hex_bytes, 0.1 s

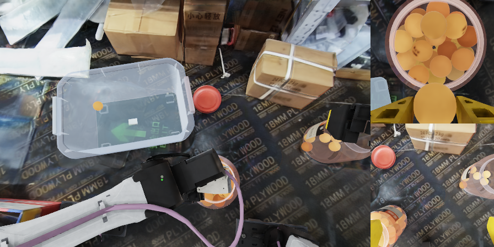R 333 363 102, 6 89 45, 99 -1 -12, 94. L 32 575 -4, 34 94 0, 3 -1 -100, 38. Camera 844, 0 96 27, 100 0 0

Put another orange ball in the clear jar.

80080080080080080000081980E813800800800A03
